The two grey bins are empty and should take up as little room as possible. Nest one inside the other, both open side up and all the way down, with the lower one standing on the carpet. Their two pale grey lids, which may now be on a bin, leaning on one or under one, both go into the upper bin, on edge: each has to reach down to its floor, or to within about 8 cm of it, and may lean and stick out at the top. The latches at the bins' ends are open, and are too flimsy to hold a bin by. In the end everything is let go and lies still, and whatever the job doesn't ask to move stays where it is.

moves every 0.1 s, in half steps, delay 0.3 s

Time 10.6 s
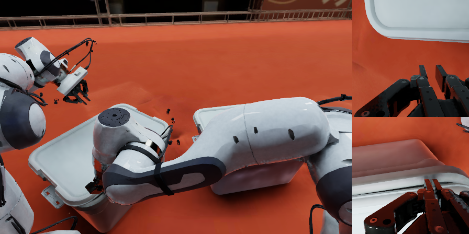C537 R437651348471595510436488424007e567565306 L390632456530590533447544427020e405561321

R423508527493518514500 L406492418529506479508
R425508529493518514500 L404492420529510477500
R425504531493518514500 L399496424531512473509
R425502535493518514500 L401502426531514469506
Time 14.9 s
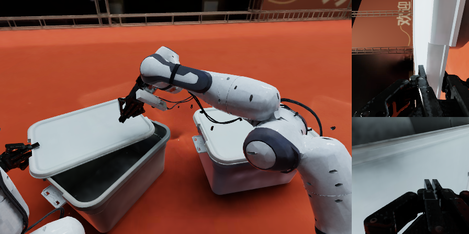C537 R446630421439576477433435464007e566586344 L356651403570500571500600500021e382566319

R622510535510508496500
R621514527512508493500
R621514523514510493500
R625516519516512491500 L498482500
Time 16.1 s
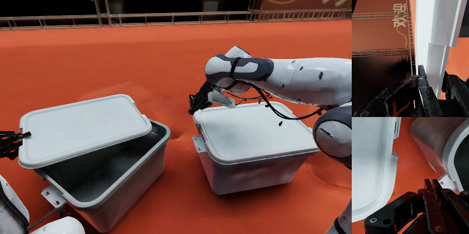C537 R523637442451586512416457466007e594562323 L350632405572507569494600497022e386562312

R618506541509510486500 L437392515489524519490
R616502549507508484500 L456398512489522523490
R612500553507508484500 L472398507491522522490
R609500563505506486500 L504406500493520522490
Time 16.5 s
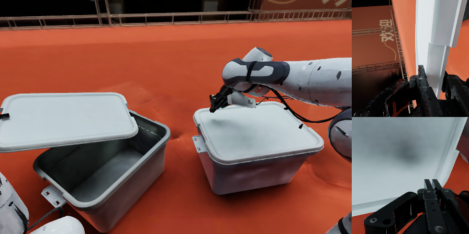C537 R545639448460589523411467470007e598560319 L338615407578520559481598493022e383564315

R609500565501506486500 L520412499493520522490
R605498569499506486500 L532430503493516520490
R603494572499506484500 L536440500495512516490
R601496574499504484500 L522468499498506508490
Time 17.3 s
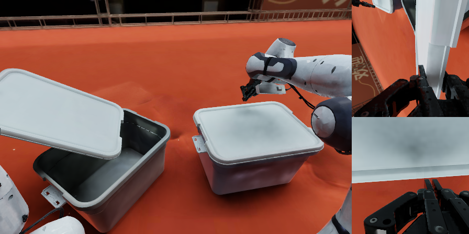C537 R594639476483594531403489479007e603569337 L339590411580547538452587492022e380567320

R577506563493502488500 L506488496
R556516540494502492500 L502494498
R543524524496502494500
R520518507
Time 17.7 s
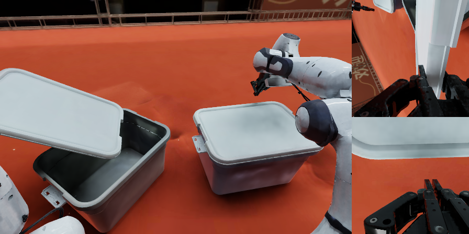C537 R613640491492596528402497482007e605579350 L339589410580547538453588492022e380567320

R506502502
R498494500
hold
hold
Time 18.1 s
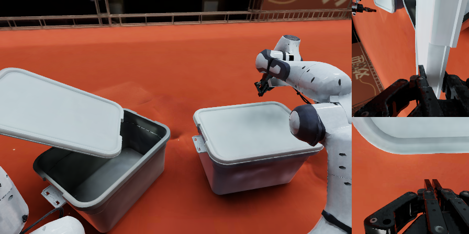C537 R618644494495596527402499483007e607586356 L339589410580546538453588492022e380567320

hold
hold
hold
hold
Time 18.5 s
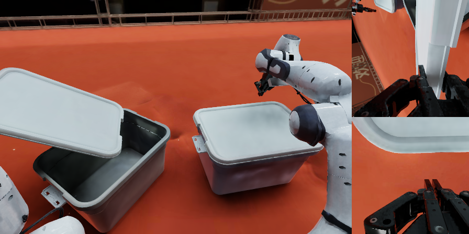C537 R618643494495596527402500483007e607585356 L339588410580546538453588492022e380567320

hold
R502518492 L518486507498506508490
R503536484 L537472514497512516490
R503548478 L563462523495518526490
R501542478 L573462525497520528490
R511520470500504500500 L585470526499522532490
R520506463500508498500 L591476530500524536490
R530496449498512498500 L593484530502526538490
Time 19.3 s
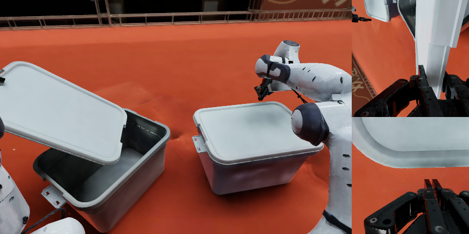C537 R619651490495596526401499483007e607582353 L351581414576559528440580497022e384566321

R529500441498514498500 L591488528504528536490
R533504434498516500500 L579496529505526534490
R537504432498516500500 L575498529507526534490
R535506430496516500500 L558502536509528534490
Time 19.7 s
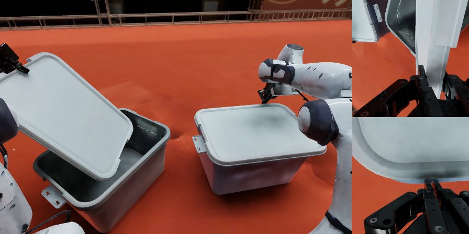C537 R624652482497597525400500491007e607576347 L371577420564576515423562512022e392563322

R531510433496518498500 L546504540511530534490
R527512431496518498500 L520514547511530532490
R527512429496518500500 L506518550513530529490
R527506425496518500500 L490532542513526523490
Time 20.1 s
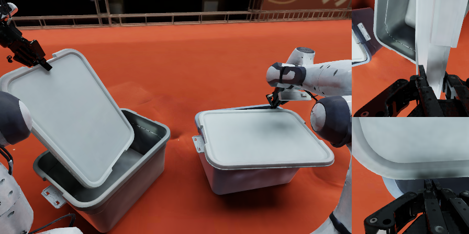C537 R631652468500597523400500503007e608568337 L385576426547588508415543532022e398563324

R525502427496518500500 L484542537513520519490
R517502431498516500500 L487562523509514514490
R513502433498514500500 L493572512507512512490
R512504443498512500500 L500566502504506506490
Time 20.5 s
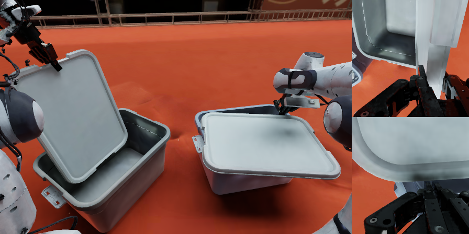C537 R637654454503598519401500516007e608563328 L386582435534594509418526551022e400564328

R508502452498512500500 L502552498
R506502464498510500500 L504542494
R505502468498506500500 L504542496
R501502482 L502536498
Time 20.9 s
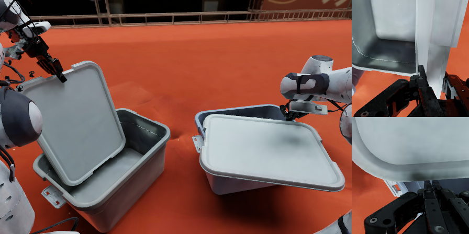C537 R639654443505598517403500526007e609560319 L386595436532594509419522554022e403562323

R500502492 L500530498
L498516498502502504537
L498506498502502504537
L498500500502502504537
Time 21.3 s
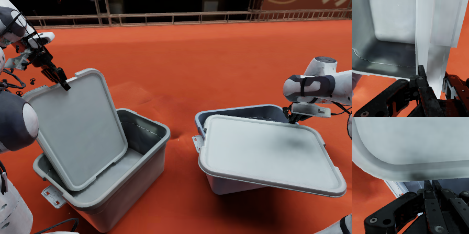C537 R640653440505599516404500528007e609559316 L387603435532594509419522554022e404560319

L496502500500502504528
L496506502500502504519
L496504502500502504510
L496504502
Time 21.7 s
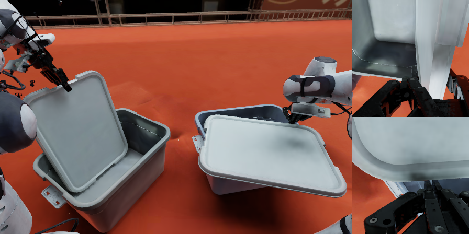C537 R640654439505599516404500528007e609559316 L387603435532594510419521555049e404560318

L496502502
L496502502
hold
hold
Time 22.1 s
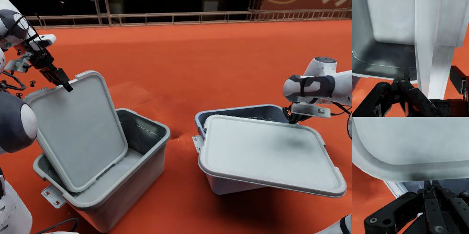C537 R640654439505599516404500528007e609559316 L387604435530595510419520555059e404560318

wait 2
R504476510 L492474496
R507454522 L484448495
R509432532 L477422489
R512430536 L476418491
R517448523498498508505 L477434477496494496500
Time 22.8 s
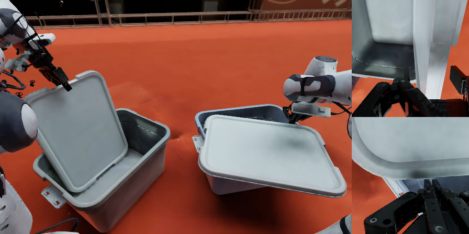C537 R640649441505598517404500528007e609559317 L385599435530595510419519556059e404560319

R522462505499496518505 L480450461494488492500
R529484481499494528507 L483470431491478488500
R529496471501492530500 L484478411491470486500
R526510457502490538508 L491494394491460482500
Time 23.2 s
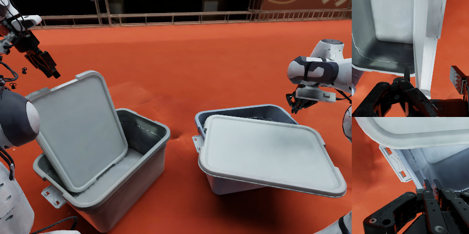C537 R643638445499599517404494527012e610560319 L380585430531595509417522551059e402561320

R530514447502488544500 L495506392491456480500
R533512434502488548508 L502524404493454482500
R533512434502488548500 L504530416497452484500
R525504435502486548508 L507544428501450484500
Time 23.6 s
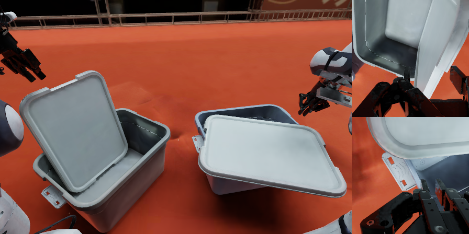C537 R648639438476596516406473522019e614560318 L377582413537592511410533529059e403558307

R527498435502486550505 L503556430503450484500
R527490433504488550509 L497574432503452484500
R525490431504488548506 L491584432503452484500
R525498433502488548509 L483594427503454482500
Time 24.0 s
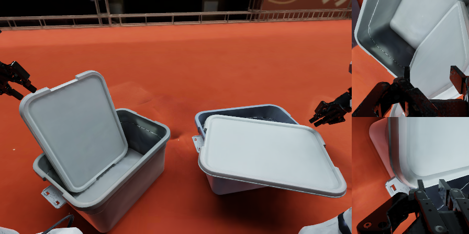C537 R654640421439578514423438513030e621562321 L376590394542587525411546491059e410557280

R527504435502486548505 L479600423503456480500
R533520438504488548507 L475604425503458480500
R533528436502488548500 L473606431503460480500
R529532441502488548507 L477608437501464480500
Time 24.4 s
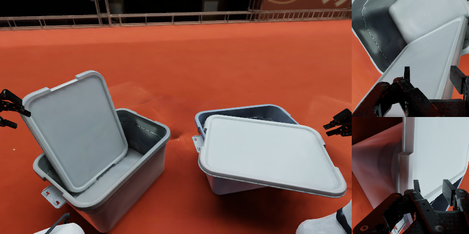C537 R659639406415552509449414506042e632569328 L372608379542581540426556464059e420562261

R528536445502488546505 L479608443501466480500
R516534453502490540511 L488600460501472484500
R506528458503492534508 L495594476501478486500
R485518473503494522505 L506574500502488492500
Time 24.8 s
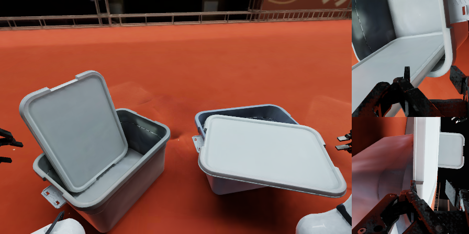C537 R665646393402520503481402502050e646581335 L366630365541575552448566446059e428568253

R471514479501496516500 L513560513502492496500
R475506487500496508500 L511530516
R492502494 L506510508
R506500498 L500496502
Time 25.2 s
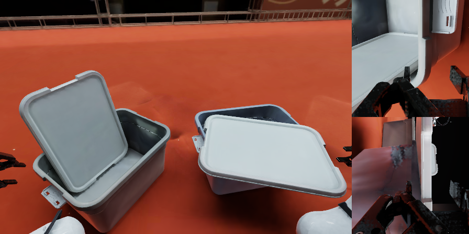C537 R663651387400501499499400501058e653589338 L366646363539572557458569441059e431569252

R504500498
hold
hold
hold
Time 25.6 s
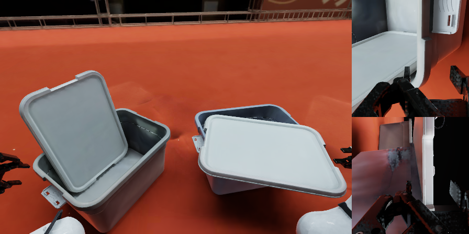C537 R662651386400500499500400501058e652588338 L366648364539572557459569441059e430569252

hold
hold
hold
hold
hold
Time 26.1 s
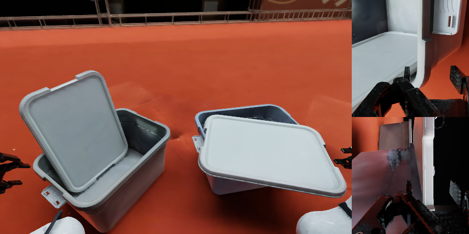C537 R662652386400499498501400501058e652588338 L367648364539572557459569441059e430569252

hold
R482500501
R462500502
R442500501
R436500501
R442500499
R446502498
R458502498500502498460
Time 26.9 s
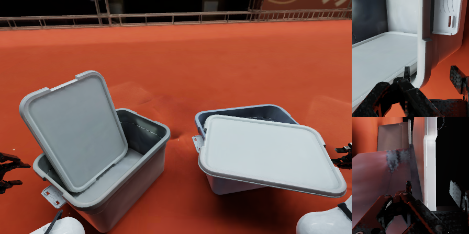C537 R654651386400499498501400501058e649585337 L367648364539572557459569441059e430569252

R466502499500502498460
R482500499500502500460
R492502500500502500460
R498502502500500500466
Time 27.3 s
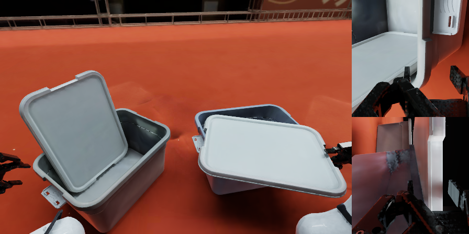C537 R644651386400500498500400501043e643579336 L367648364539572557459569441059e430569252

R500502502500500498476
R500506502500500498478
R500506502500502500478
R500506502500502500478
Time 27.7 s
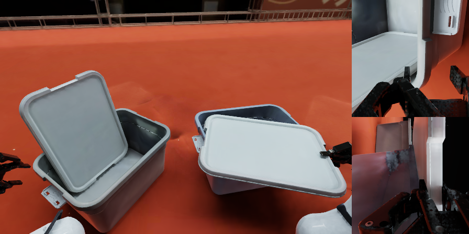C537 R643651386400499498501400500021e642577334 L367648364539572557459569441059e430569252

R500506502
R500506502
R500506502
R500506502
R500506502
R500504502
R500506502
R500506502
R500506502
R500506502
R498484502
R498462502
R484428499500500496490
R470406495
R435400489498502494490
R413410486498504492490
R389420485497504488490
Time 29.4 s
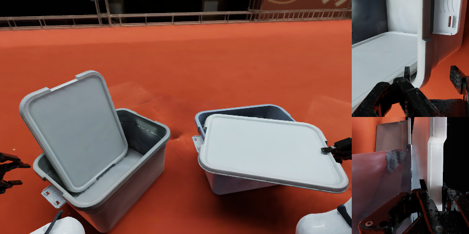C537 R641641386400503498497400501021e637572328 L367648364539572557459569441059e430569252

R381422483497502488490
R377434489498502490490
R378440491498504490490
R376442495498504492490
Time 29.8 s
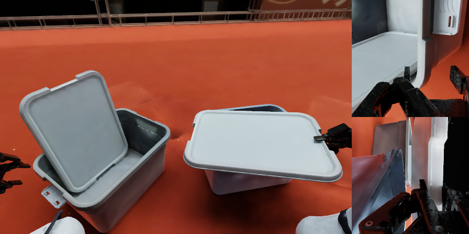C537 R621626383401512499488401504021e622560311 L367648364539572557459569441059e430569252

R374440496500504494490
R374438500500504496490
R376442503498504496490
R378438507498502494490
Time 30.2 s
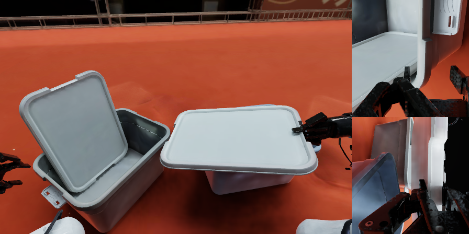C537 R599617382402520500480402506021e610556292 L367648364539572557459569441059e430569252

R378438509498502494490
R381436515498502492490
R381436515498502490490
R381436515497500486490
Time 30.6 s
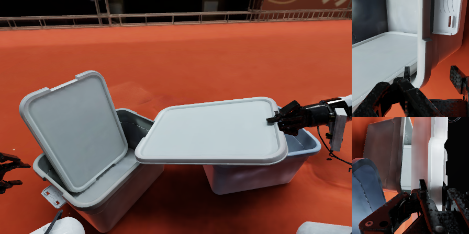C537 R574606383403526501474404508021e601557275 L367648364539572557459569441059e430569252

R383434517495500484490
R395442515495500484490
R406448512495500486490
R428460509495500488490
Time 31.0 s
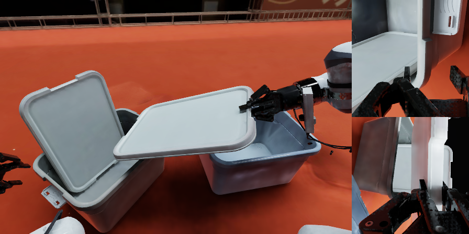C537 R547594387407538500462408511021e596560268 L367648364539572557459569441059e430569252

R442466507496500490490
R472478503
R490486500
R502494498
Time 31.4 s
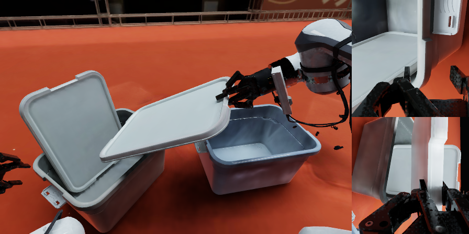C537 R531587389412548499453413514021e595559269 L367648364539572557459569441059e430569252

R500492498
R498488496
R498488496
R498490496
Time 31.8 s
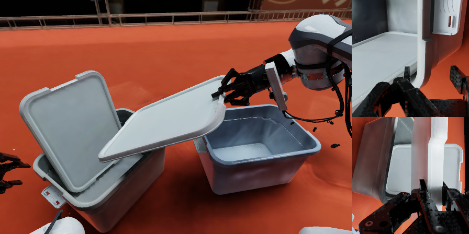C537 R530587389412548499452413514021e595559270 L367648364539572557459569441059e430569252

R500496496
hold
hold
hold
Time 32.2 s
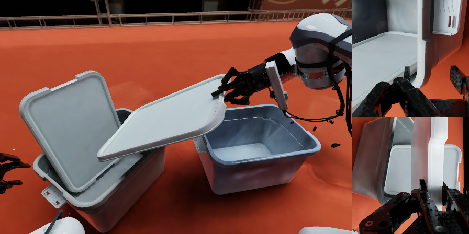C537 R530586389412548499453413514021e595559270 L367648364539572557459569441059e430569252

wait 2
R476492501500498494490
R452482502497498488490
R422472503495498480490
R412470506495500478490
R402470500493502474490
R396470499493504472490
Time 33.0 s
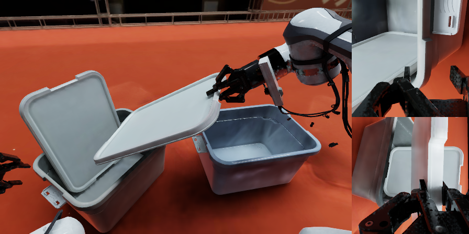C537 R521582388415553497447417515021e594559272 L367648364539572557459569441059e430569252

R391474491491506468490
R393478489491508466490
R399488482488512462490
R401490478488516460490
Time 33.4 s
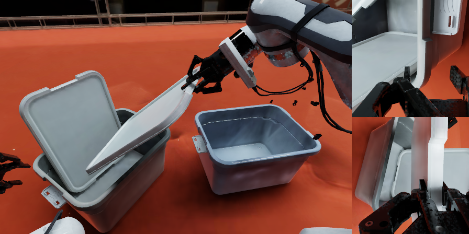C537 R500577386427568495432429521021e592558281 L367648364539572557459569441059e430569252

R413504476486520463490
R421512479486522465490
R439532489485522467490
R446542494485520469490
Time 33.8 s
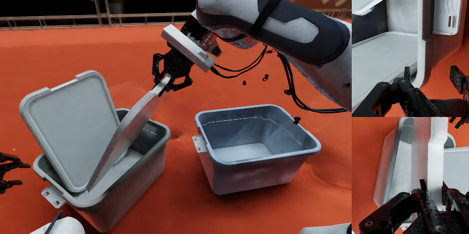C537 R482576380445583494420449533021e589557294 L367648364539572557459569441059e430569252

R464556506487518477490
R474560509493516482490
R488548511500508492490
R492546508
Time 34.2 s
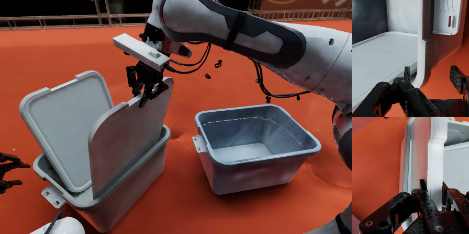C537 R468587376466593488418477552021e587562319 L367648364539572557459569441059e430569252

R495546512
R496544510
R496532508
R496526508
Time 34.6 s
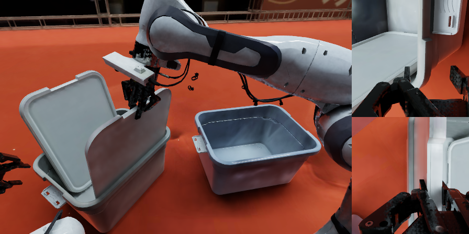C537 R466597377470595488419480555021e585564324 L367648364539572557459569441059e430569252

R498514508502502500537
R500504506500502500537
R500496504502500500536
R502500504502500500526
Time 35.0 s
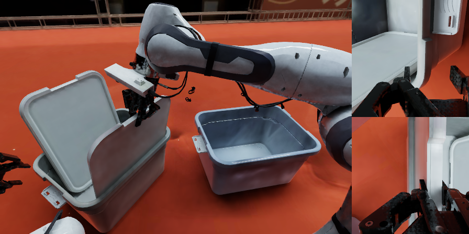C537 R465603378470595489419480555021e585564323 L367648364539572557459569441059e430569252

R502502504502500500517
R502502504502500500507
R502502504
hold
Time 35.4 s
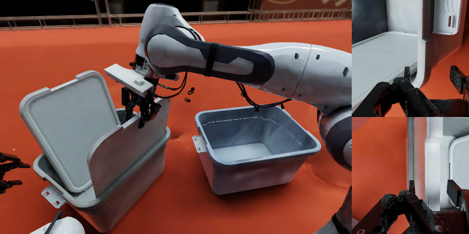C537 R465603378469594489419480556058e585564323 L367648364539572557459569441059e430569252

hold
hold
hold
hold
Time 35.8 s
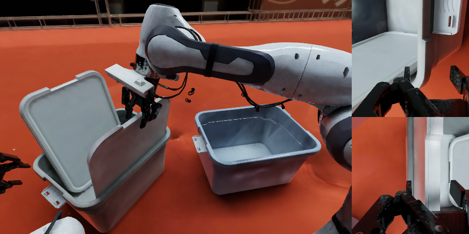C537 R465603378469595489419480555058e585563323 L367648364539572557459569441059e430569252

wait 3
R508476502
R516452505
R526424507
R528416509
R523420519500496502500
R521428529502492504500
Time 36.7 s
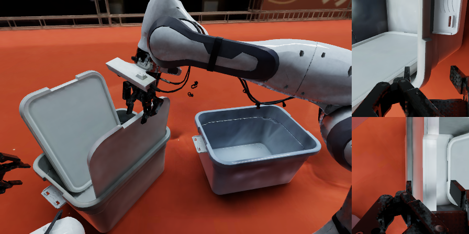C537 R467597379469595490419479555058e585564323 L367648364539572557459569441059e430569252

R516448551508486510500
R511460564513480515500
R504482582519474519500
R500496594523470521500
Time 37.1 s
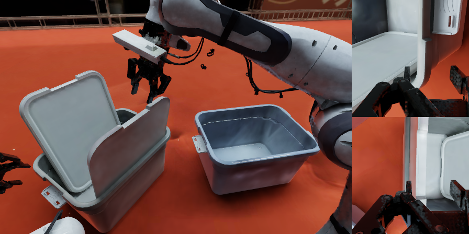C537 R473580386466594492417474550058e584566328 L367648364539572557459569441059e430569252

R496518602525468519500
R495534604527466517500
R494556602528464509500
R498570600528462503500
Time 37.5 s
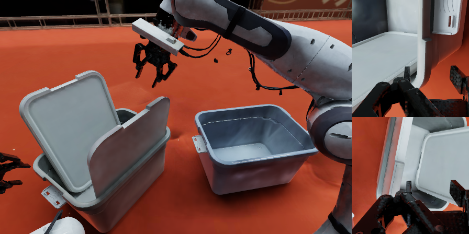C537 R473578404454589498414456525058e585569333 L367648364539572557459569441059e430569252

R506588584522462497500
R511598576516462495500
R525606563512458495500
R531606557510456498500
